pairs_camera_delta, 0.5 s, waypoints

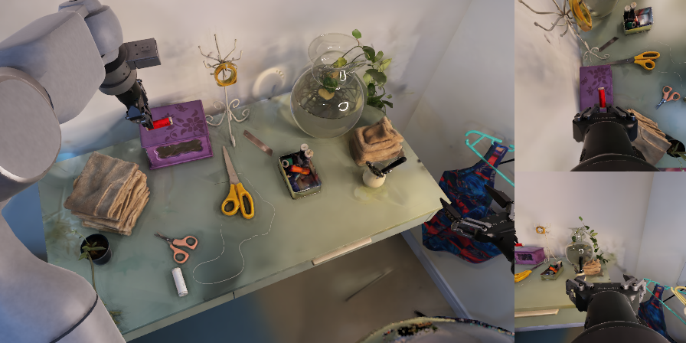R 423 41 818, -29 -65 71, 95 -25 15, 102. L -238 -109 887, 8 34 94, 23 91 -35, 17. Camera 846, 0 -53 -85

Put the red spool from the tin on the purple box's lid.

L: position x=+0 y=+11 z=+18 rotation rx=-0.1 ry=+0.0 rz=+0.1 grip=-17
